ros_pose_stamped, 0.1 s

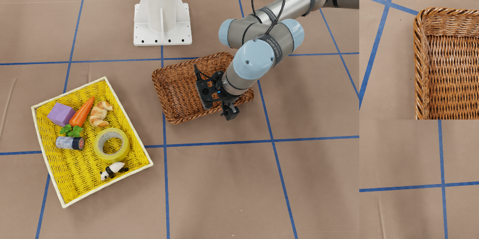R 539 -760 213, -3 5 -100, -6 -100 -4, 87. L 496 179 118, -20 -5 -98, -94 -26 21, 88. Camera 872 2 803, -42 5 -90, 7 100 3
right_pose: {position: {x: 0.5387, y: -0.7598, z: 0.2132}, orientation: {x: -0.999, y: 0.032, z: 0.015, w: 0.023}}
right_gripper: {position: 0.0873}
left_pose: {position: {x: 0.4956, y: 0.1786, z: 0.1180}, orientation: {x: 0.791, y: -0.602, z: -0.066, w: 0.082}}
left_gripper: {position: 0.0880}

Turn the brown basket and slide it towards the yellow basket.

right_gripper: {position: 0.0880}
left_pose: {position: {x: 0.4965, y: 0.1810, z: 0.1074}, orientation: {x: 0.791, y: -0.603, z: -0.063, w: 0.085}}
left_gripper: {position: 0.0582}
